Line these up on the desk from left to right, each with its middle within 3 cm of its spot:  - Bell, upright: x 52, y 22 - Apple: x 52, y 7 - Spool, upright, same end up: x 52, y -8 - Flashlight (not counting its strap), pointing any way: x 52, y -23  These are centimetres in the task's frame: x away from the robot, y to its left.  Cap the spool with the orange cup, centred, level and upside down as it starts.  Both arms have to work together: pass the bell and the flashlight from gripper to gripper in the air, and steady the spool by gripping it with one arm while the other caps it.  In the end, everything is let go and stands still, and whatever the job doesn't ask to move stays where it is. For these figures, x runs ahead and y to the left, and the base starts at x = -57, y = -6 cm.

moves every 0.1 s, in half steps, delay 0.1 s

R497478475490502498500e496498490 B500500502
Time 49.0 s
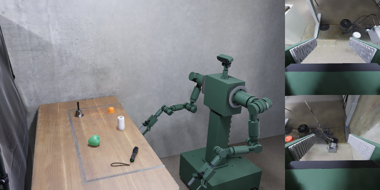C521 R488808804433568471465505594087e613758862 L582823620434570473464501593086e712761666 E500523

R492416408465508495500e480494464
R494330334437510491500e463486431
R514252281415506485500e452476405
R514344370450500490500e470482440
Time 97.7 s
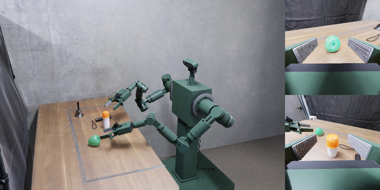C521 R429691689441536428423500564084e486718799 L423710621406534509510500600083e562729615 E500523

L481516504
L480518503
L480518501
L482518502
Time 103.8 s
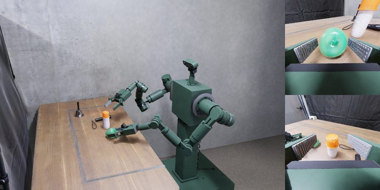C521 R429691689441536428423500564084e486718799 L435721649411534531533500594081e571739622 E500523

L517484494
L519482495
L519482495
L515484493
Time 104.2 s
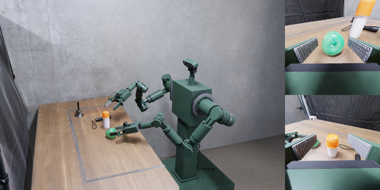C521 R429691689440536428423500564084e486718799 L439717648411534531533500594081e571739621 E500523

L515484493
L517482494
L519482495
L517482494
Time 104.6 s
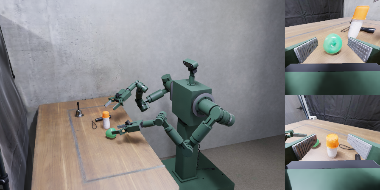C521 R429691689440536428423500564084e486718799 L443713646411534531533500594081e571739620 E500523

L508490497
hold
hold
hold
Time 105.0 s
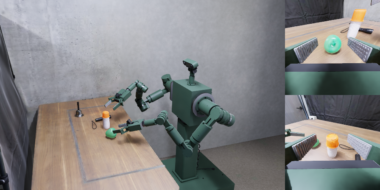C521 R429691689440536428423500564084e486718799 L445712646411534531533500594081e571739619 E500523

R466492517495506502500e502506507
R379478563485522505500e507522520
R294478629479540511500e515538529
R261498689481552516500e522550538
R278532721492552516500e525548542
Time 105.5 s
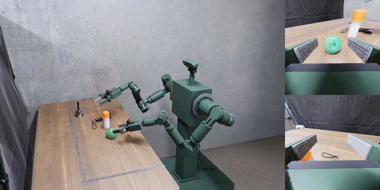C521 R396686709423522440439504579084e488723803 L445712646411534531533500594081e571739619 E500523

R332550703501542513500e523542535
R406542633503526508500e517526522
R469520548501510503500e507510509
R495506507
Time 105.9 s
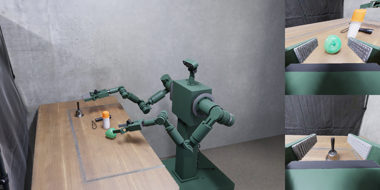C521 R366693745409514462462500592084e492731810 L445712646411534531533500594081e571739619 E500523

hold
hold
hold
R491508496500500500460
R481514493500500500460
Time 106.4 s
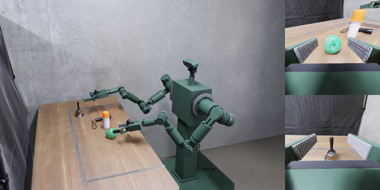C521 R365694745408514462462500593079e492731810 L445712646411534531533500594081e571739619 E500523

R486510492500500500470e487486523
R486510492500500500490e485484528
R478514496502500501507
R483512494
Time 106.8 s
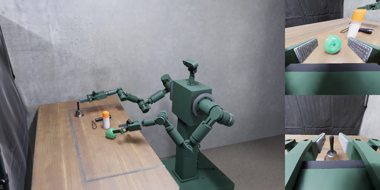C521 R361697743408514462462500592041e491729813 L445712646411534531533500594081e571739619 E500523

R486512492
R483514494
R483512494e492488505
R486510492e492488505
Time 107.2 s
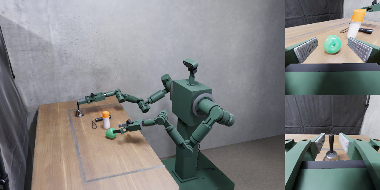C521 R357699742408514462462500592043e490728812 L445712646411534531533500594081e571739619 E500523

R486510497
R493506497
R494504498
R493504497
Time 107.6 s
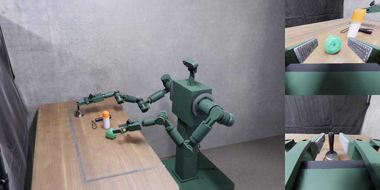C521 R355701741408514462462500592043e489726812 L445712646411534531533499594081e571739619 E500523

R494502498500500500460
R498500499500500500460
R501500498500500500470
R501500498500500500486
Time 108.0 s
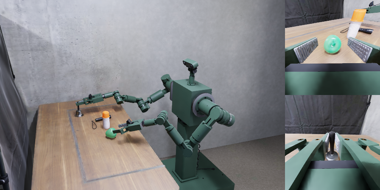C521 R354702741408514462462500592016e489726811 L445712646411534531533499594081e571739619 E500523

R500500500500500500486
R500500500500500500486
R500488500
R500476500
R500478500
R500478500
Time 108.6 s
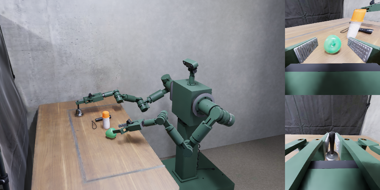C521 R354699741408514462462500592016e488725811 L445712646411534531533499594081e571739619 E500523

R500474500
R500480500
R500490500
hold
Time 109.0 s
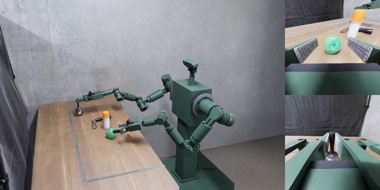C521 R354695741408514462462500592016e487723811 L445712646411534531533499594081e571739619 E500523

hold
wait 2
R521472461499496504490e500498483
R576402373493484512490e505492442
R645328298485470522490e511486404
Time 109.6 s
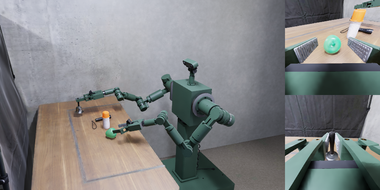C521 R359689733409511459459500591016e487722807 L444712646412534532534499594081e571739620 E500523

R690292285481466527490e521480388
R690310330482472525490e524476398
R634374401485482516490e520484435
R552454464493492506490e509494476
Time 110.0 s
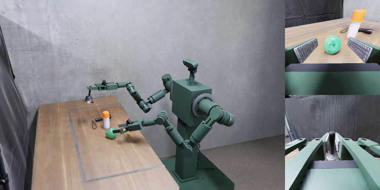C521 R395650695420489441441501581016e491718788 L445712646412534532533499594081e570739620 E500523

R508494495
hold
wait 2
R532532444507490492490e510496478
R616604324522470476490e534490434
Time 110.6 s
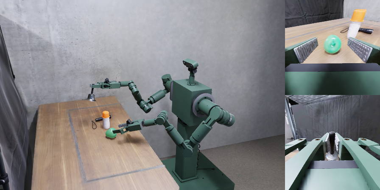C521 R401648689422489438438501578016e493717783 L445712646411534531533499594081e571739619 E500523

R694644259533456470490e556484408
R675610320527464480490e549488427
R580540430509484493490e521496472
R513506488
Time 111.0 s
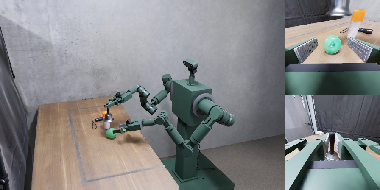C521 R432671652440513421421500561016e501715769 L445712646411534531533499594081e570739620 E500523

hold
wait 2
L493438506505506510500e482482508
L491316518513518533500e450450524
L501294520514520537500e449442528
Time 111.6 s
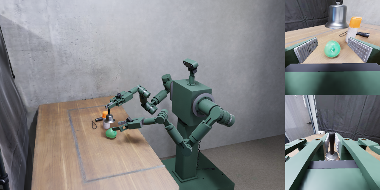C521 R433672650441514421420500560016e501715769 L444700647411527536537499593081e568737621 E500523

L505402508506508517500e475470514
L501482503
hold
hold
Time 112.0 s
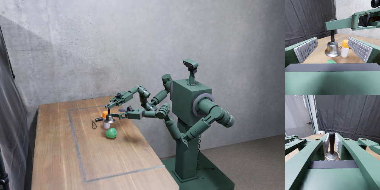C521 R433672650441514421420500560016e501715769 L444681649411514542543500590081e563731624 E500523

hold
L490502505500500500462
L479504511500500500462
L484502509500502500471
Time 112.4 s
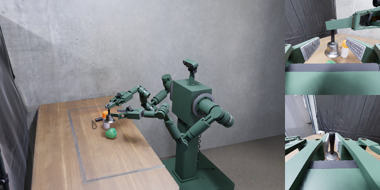C521 R433672650441514421420500560016e501715769 L443681650411514542543500590063e562730624 E500523

Re485492511 L484502509500502500491
Re484492513 L479502511500500500506
L486502509
L484502509
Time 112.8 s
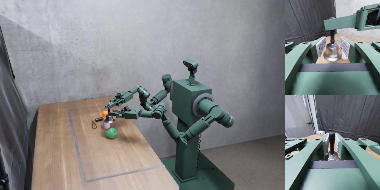C521 R433672650441514421420500560016e499714770 L439682652411514543544500590041e561729625 E500523

L479502511
L477502510
L479504509
L486502508
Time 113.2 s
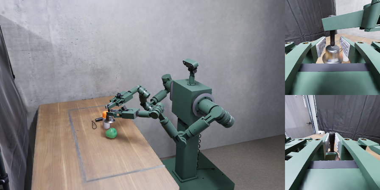C521 R433672650441514421420500560016e499714770 L434682654411514543544500590041e560727626 E500523

L489500506
L494500504500500500460
L499500502500500500460
L500500500500500500470
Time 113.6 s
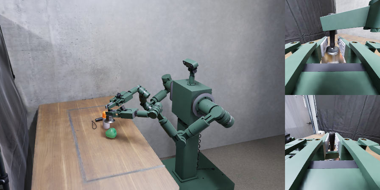C521 R433672650441514421420500560016e499714770 L432682655411514543543500590022e560726626 E500523

L500500500500500500486
L500500500500500500486
L500500500500500500486
R500500500500500500522
R500500500500500500522
R500500500500500500519
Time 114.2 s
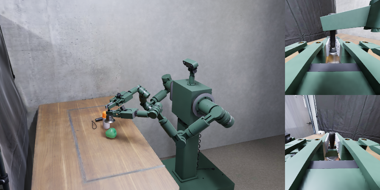C521 R433672650441514421420500560024e499714770 L432682655411514543543500590014e560726626 E500523

R500500500500500500505
hold
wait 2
R506500511502500501509
R516500521502500501509
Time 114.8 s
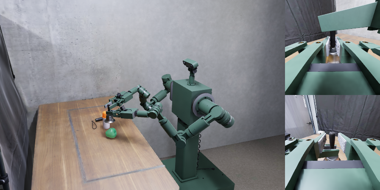C521 R433672651441514421420500560036e499714770 L432682655411514543543500590014e560726626 E500523

R517500522500500500507
R513500518
R511500515
R513502516
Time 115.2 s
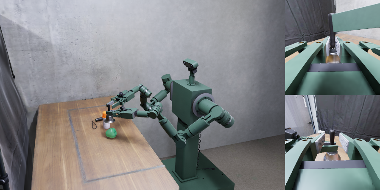C521 R437671655441514421420500560043e499717772 L432682655411514543543500590014e560726626 E500523

R511502515 Le502502490
R509500514 Le502502488
R509500514
R507500509e493502512
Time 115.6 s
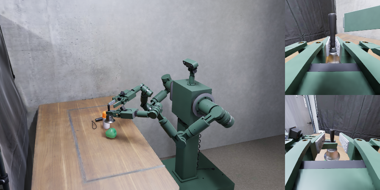C521 R439671658441514421420500560043e499718773 L432683655411514543543500590014e560726625 E500523

R508494512500500500538e489498511 L508492497
R511486517500500500538 L516484493
R508488512500500500527 L513488494
R508488512499500502508 L511488494
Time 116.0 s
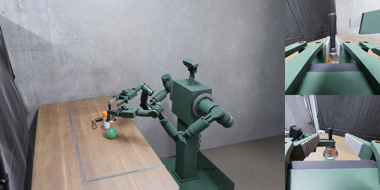C521 R441670661441514421420500560076e498718775 L434681654411514543543500590014e560726625 E500523

R513486516 L516486493
R510490512 L513488494
R502496505 L503494497
hold
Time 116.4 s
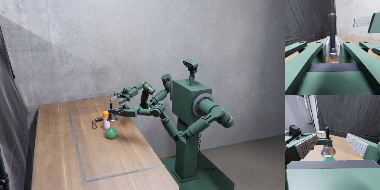C521 R443668664441514421420500560080e498718775 L437678653411514543543500590014e559726624 E500523

hold
hold
L502514479502496501490e510514502
L510550424503488503490e534544513
L524596366503480503490e558570522
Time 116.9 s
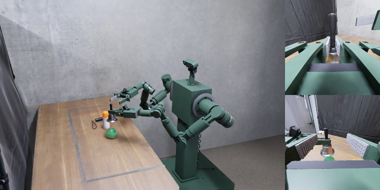C521 R443668664441514421420500560080e498718775 L437681648410513541541500591014e562729625 E500523

L539628337501472498490e573576528
L550628348498472495490e571566527
L542590402499482497490e550542519
L518536464501492498490e520516510
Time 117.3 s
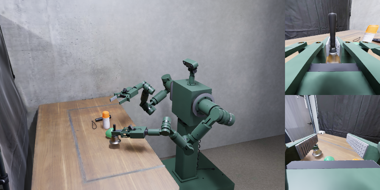C521 R443668664441514421420500560080e498718776 L446705617404513523523500597014e574742630 E500523

L502506494
hold
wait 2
L500512500
L500524500
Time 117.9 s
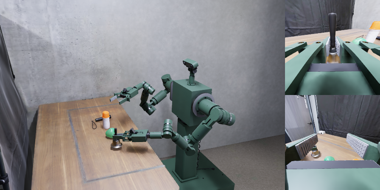C521 R443668664441514421420500560080e498718775 L447708614403514521521500598014e577744631 E500523

L500518500
L500510500
L500508500
L500508500
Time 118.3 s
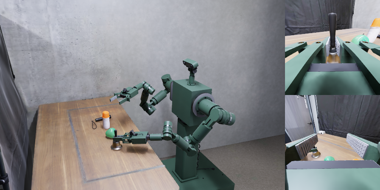C521 R443668664441514421420500560080e498718775 L447711614403514521521500598014e579745631 E500523

L500508500
L500504500500500500516
L500500500500500500516
L500500500500500500515
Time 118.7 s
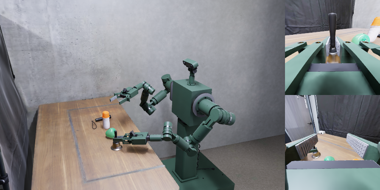C521 R443668664441514421420500560080e498718775 L447712614403514521521500598019e579746632 E500523

L500500500500500500505
hold
hold
hold
L509492499500500500516
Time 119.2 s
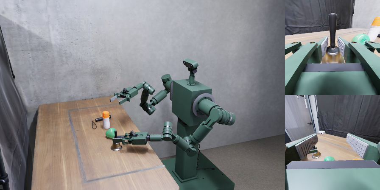C521 R443668664441514421420500560080e498718775 L447712614403514521521500598028e579746632 E500523

L519484496500500500516
L519482495500500500511
L517484496
L519482496500500500540
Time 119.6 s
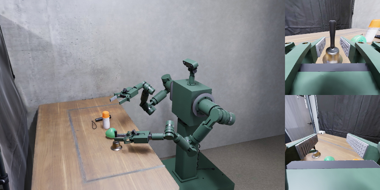C521 R443668664441514421420500560080e498718775 L451709613403514521521500598042e579746631 E500523

L519482495500500500540
L519482495499500502532
L519482496499500502513
L519484496
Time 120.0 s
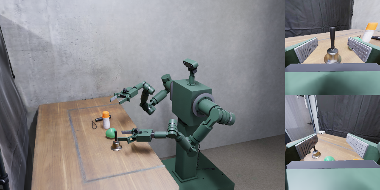C521 R443668664441514421420500560080e498718775 L455705612403514521521500598082e579746630 E500523

L519482495
L519480495
L517482496
L508490497
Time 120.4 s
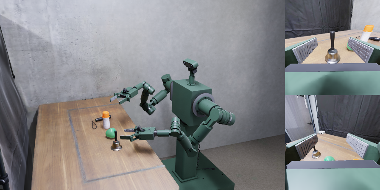C521 R443668664441514421420500560080e498718775 L459702611403514521521500598083e579746629 E500523

hold
hold
hold
hold
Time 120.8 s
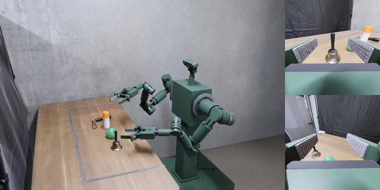C521 R443668664441514421420500560080e498718775 L460701611403514521521500598083e579745629 E500523

hold
hold
hold
hold
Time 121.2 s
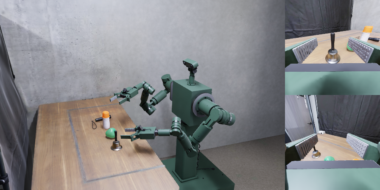C521 R443668664441514421420500560080e498718775 L460701611403514521521500598083e579745629 E500523

hold
hold
hold
hold
